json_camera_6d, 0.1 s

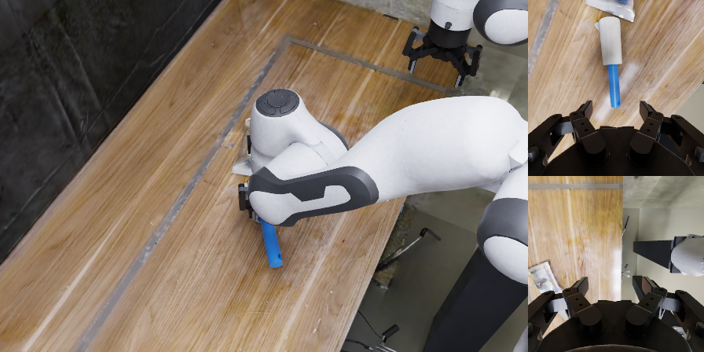R 349 -204 1199, 2 57 82, 90 35 -27, 85. L 20 73 1182, 0 58 82, 100 -8 6, 74. Camera 1158, 0 -58 -82
{"right": {"position": [0.349, -0.204, 1.199], "rotation": [0.440, -0.741, 0.508, 0.898, 0.351, -0.266], "gripper": 0.085}, "left": {"position": [0.020, 0.073, 1.182], "rotation": [-0.099, -0.814, 0.572, 0.995, -0.080, 0.058], "gripper": 0.074}}

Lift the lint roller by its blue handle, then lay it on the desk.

{"right": {"position": [0.349, -0.204, 1.199], "rotation": [0.440, -0.741, 0.508, 0.898, 0.351, -0.266], "gripper": 0.085}, "left": {"position": [0.014, 0.076, 1.209], "rotation": [-0.134, -0.810, 0.571, 0.991, -0.111, 0.075], "gripper": 0.074}}
